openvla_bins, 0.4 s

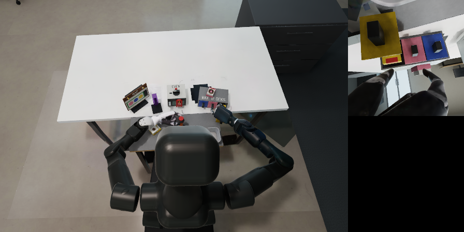R 263 -38 1225, 4 -45 89, -98 -20 -7, 51, tips 0 87 169, 0 154 180, -12 94 122, -29 102 125, -46 106 121. L 39 33 1176, 83 49 -26, 56 -75 36, 22, tips -2 107 157, -2 156 162, 11 110 106, 31 106 108, 49 108 108. Camera 1174, -1 -46 -89

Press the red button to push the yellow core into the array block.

74 130 88 91 62 173 16 128 137 125 128 110 124 128 128 128 128 128 128 128 128 128 128 128 128 128 128 128 0 128 128 128 128 128 128 128 128 128 128 128 128 128 128 128
